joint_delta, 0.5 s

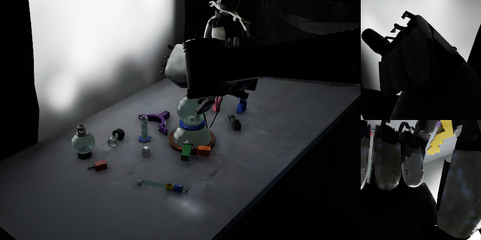R joints 0 -85 97 -8 -77 8, 469 -65 198, -9 87 -48, -43 41 81, 16, tips 44 94 67, 45 52 72, 27 74 5, 40 74 -9, 51 73 -27. L joints 30 -64 39 110 74 -100, 458 48 224, 43 -90 -3, 90 42 13, 23, tips 35 -97 68, 35 -47 70, 12 -75 5, 24 -76 -10, 38 -77 -26. Camera -248 942 737, 56 -66 -51, -76 -65 0

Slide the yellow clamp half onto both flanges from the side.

R500500500500500500484t500500500i500500500r500500500 L528426571538539319497t500499500i500500500
